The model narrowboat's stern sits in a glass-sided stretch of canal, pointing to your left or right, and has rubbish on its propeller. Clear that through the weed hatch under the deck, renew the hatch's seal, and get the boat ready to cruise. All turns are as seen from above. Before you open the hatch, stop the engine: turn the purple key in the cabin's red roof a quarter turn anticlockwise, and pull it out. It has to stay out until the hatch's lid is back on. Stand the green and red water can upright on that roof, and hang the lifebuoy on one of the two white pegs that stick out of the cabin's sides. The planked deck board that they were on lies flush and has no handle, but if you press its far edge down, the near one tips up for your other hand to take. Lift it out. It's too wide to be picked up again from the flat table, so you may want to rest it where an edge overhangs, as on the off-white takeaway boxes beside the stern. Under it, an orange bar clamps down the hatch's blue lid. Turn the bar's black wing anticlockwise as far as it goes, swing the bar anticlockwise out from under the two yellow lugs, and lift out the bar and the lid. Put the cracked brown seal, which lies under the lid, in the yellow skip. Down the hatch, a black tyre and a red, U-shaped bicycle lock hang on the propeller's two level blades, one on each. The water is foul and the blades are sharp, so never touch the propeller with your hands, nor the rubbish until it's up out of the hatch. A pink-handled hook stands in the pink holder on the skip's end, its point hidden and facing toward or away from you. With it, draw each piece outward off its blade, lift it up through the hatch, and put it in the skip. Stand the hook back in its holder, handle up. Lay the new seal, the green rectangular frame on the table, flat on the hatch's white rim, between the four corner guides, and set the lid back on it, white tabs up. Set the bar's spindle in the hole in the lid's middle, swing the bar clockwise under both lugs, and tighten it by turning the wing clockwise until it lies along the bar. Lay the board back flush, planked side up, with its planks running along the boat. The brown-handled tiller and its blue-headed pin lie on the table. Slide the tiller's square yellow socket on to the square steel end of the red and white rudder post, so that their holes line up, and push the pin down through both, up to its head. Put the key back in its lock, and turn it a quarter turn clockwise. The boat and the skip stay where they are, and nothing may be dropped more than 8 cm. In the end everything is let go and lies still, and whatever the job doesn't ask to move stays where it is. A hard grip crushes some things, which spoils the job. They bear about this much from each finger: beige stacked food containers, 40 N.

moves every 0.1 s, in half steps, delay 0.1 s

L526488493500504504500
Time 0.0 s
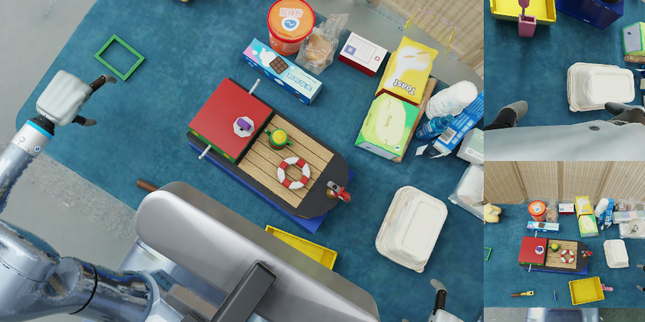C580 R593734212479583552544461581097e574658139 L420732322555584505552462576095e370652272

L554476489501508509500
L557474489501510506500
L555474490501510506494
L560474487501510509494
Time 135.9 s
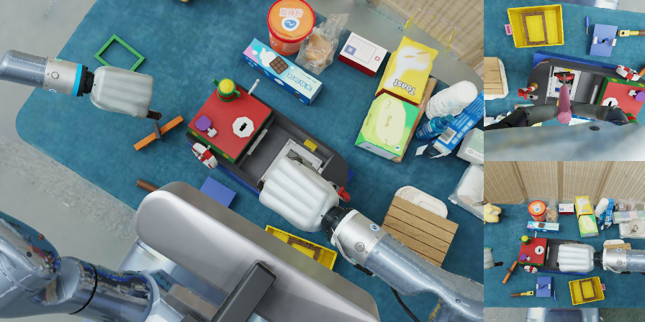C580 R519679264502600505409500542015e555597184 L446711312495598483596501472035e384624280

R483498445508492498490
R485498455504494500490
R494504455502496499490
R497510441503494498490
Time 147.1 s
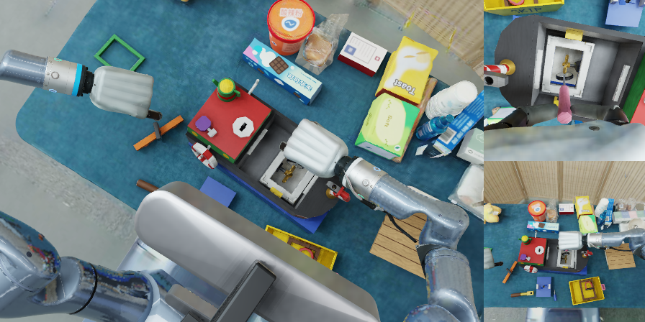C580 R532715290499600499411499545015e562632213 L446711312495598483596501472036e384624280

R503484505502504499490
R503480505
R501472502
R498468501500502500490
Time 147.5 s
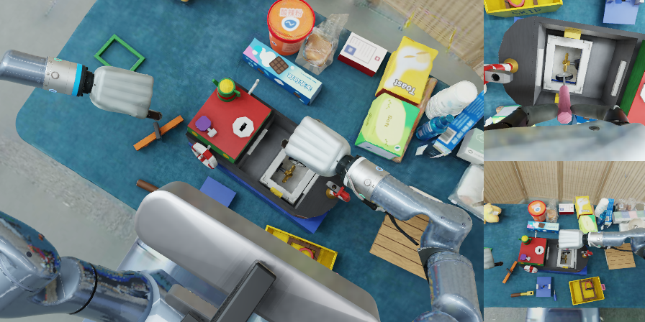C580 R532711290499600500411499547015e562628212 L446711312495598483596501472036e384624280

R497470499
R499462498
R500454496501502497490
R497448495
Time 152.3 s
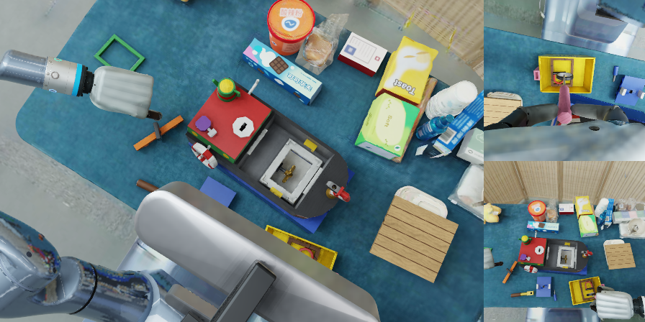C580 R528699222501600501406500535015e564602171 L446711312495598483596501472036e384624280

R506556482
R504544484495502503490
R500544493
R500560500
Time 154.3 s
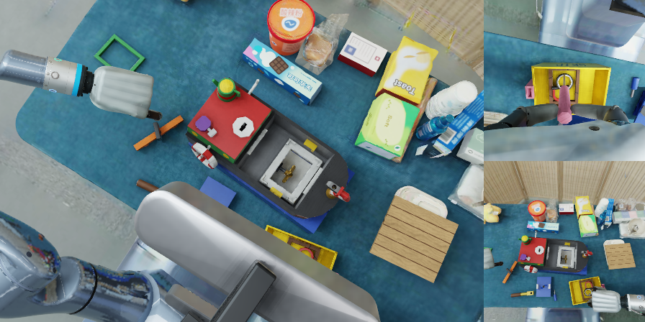C580 R529725220499600500406499534015e577623180 L446711312495598483596501472037e384624280

R498468485
R504442507
R510424524
R517422548
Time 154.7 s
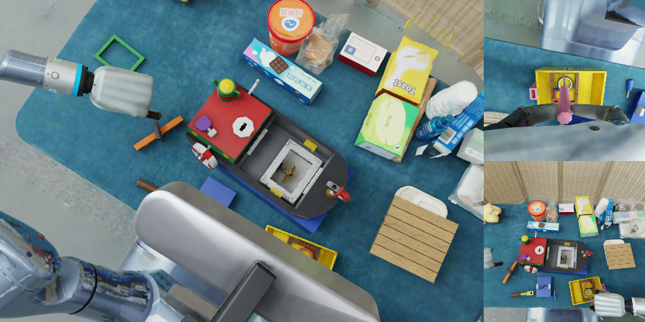C580 R530715220498600498406499535015e573615178 L446711312495598483596501472037e384624280

R523432561
R522444559
R517452551
R509472527
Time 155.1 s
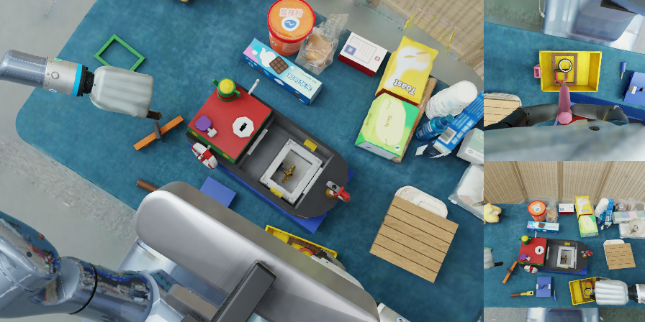C580 R534703231499600498406500535015e568608178 L446711312495598483596501472037e384624280

R502488511
hold
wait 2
R520508483
R543518467503498501490
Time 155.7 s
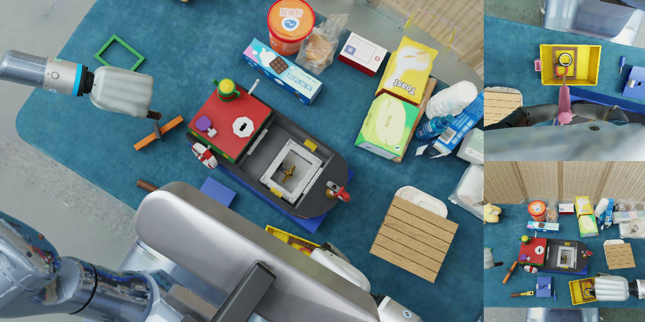C580 R536702231499600500406499534015e568608178 L446711312495598483596501472037e384624280

R536520471
R534518470
R537518468502500499490
R540522466
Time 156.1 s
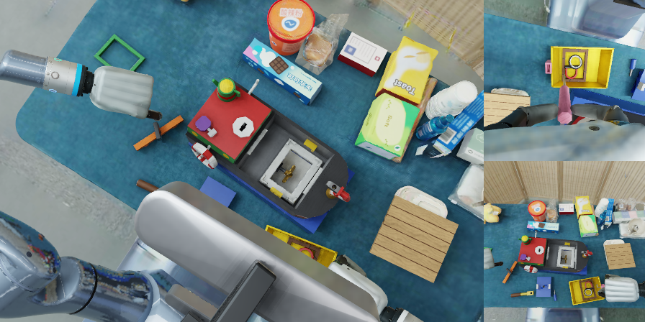C580 R544706225500600502406500534015e571611177 L446711312495598483596501472037e384624280

R530516473501500502490
R521512480
R511516487
R508518493
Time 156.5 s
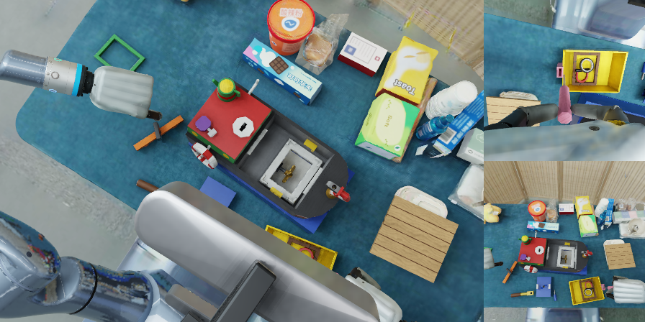C580 R549709221500600503406499534015e573615176 L446711312495598483596501472037e384624280

R506518494
R506516494
R503516493
R503514493
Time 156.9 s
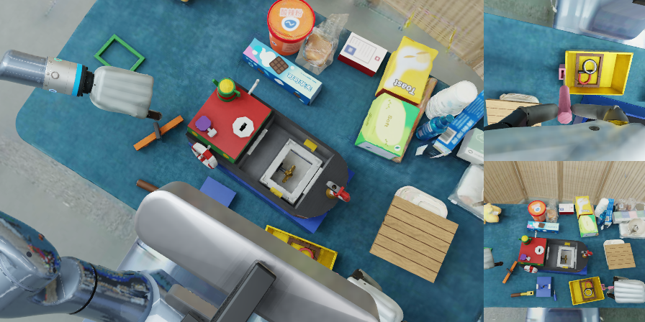C580 R550712220500600503406499534015e575618176 L446711312495598483596501472037e384624280

R504514495
R504512495
R501506497
hold
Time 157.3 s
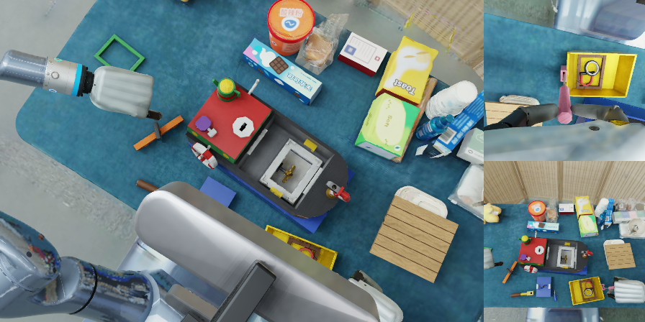C580 R551714220500600502406499534015e576620176 L446711312495598483596501472037e384624280

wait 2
R499514498
R501526497502500499490
R502528499
R501526502
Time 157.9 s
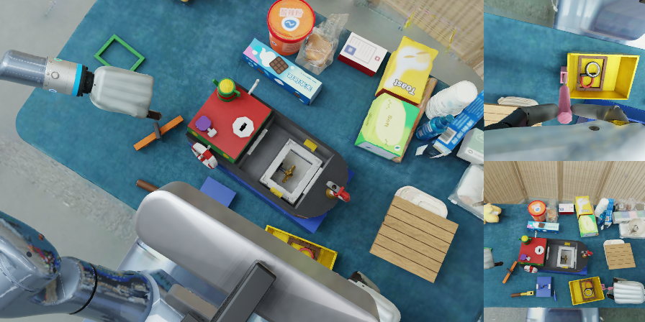C580 R551718219500600503406499533015e577623177 L446711312495598483596501472037e384624280

R501532502
R501534502
R501532502
R499526503
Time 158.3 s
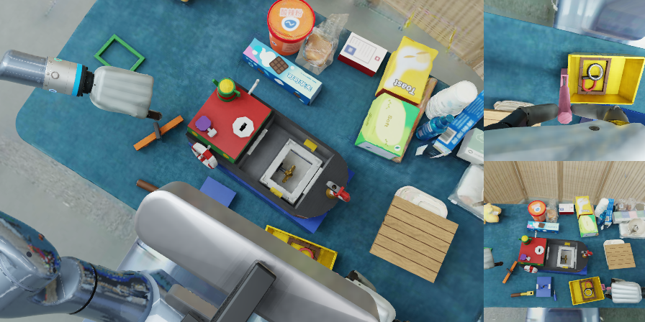C580 R551724219500600503406499533015e579627178 L446711312495598483596501472037e384624280

R500516500
R501512502
R501514502
R501516502
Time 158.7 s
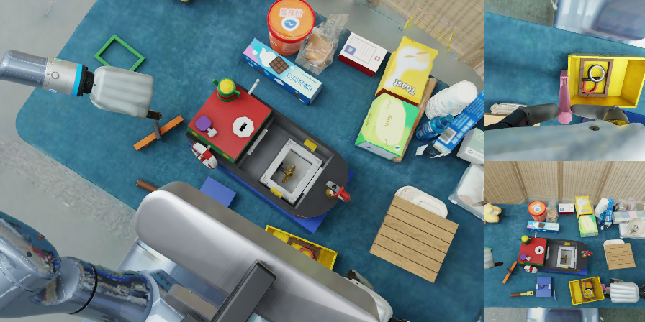C580 R551727219500600503406499533015e580630178 L446711312495598483596501472037e384624280

R501516502
R501514502
R500510500
R500506500
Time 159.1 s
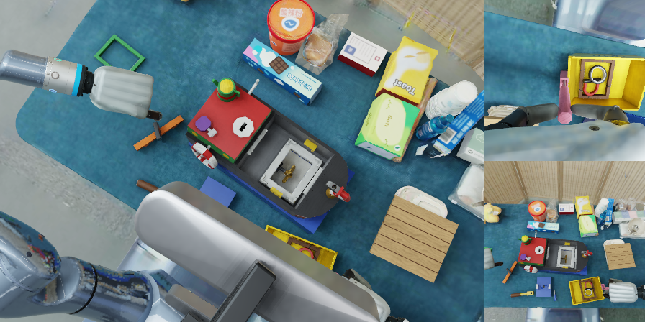C580 R551729219500600503406499533015e580632178 L446711312495598483596501472037e384624280

hold
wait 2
R503498501500500500514 L485520518503488501500
R503496501500500500511 L472540535504474502500
R500496500500500500506 L475536529502478503500
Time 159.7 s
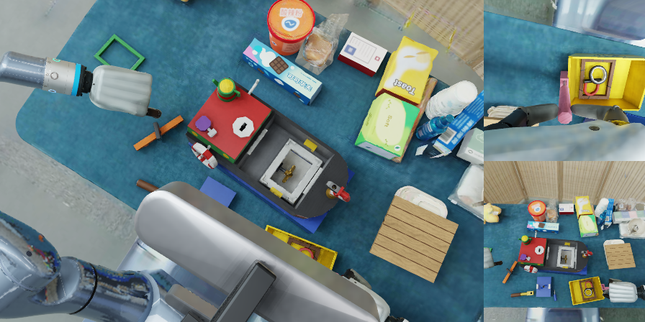C580 R551729219500600503406499534016e580632178 L444714315495599485598502480037e382625279

R500494500500500500523 L476534531502478503500
R500492500500500500523 L472542538505472504500
R500494500500500500512 L475536532505476504500
R501474502 L476536531502476503500
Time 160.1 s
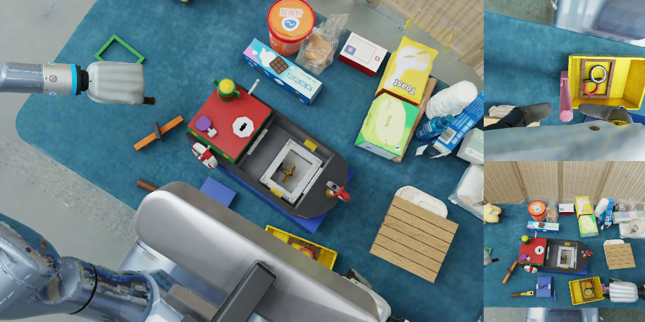C580 R551729219500600503406499534035e580630178 L438722322494599487600505496037e379629278

R504452502500502500500 L473542540505472504500
R505458504 L475536529504478502500
R521470511497514502500 L477534528502476503500
R536472518491524505500 L472542538505472504500
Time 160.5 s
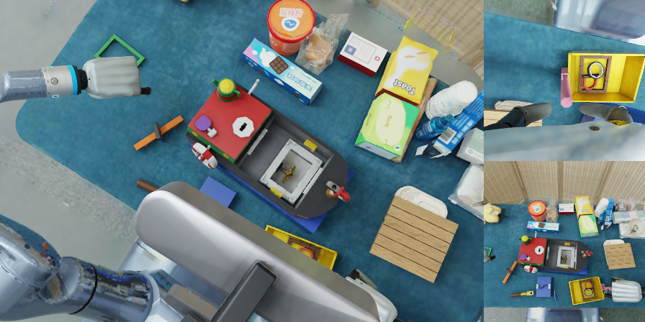C580 R553721220499600501408499538035e578626177 L434729329494599489599507513037e376634277

R531478516495520503500 L476534531502478503500
R532482518497520502500 L477534528502476503496
R537484519493526504500 L473540540507470503500
R535488516497522502500 L474536527501476502500
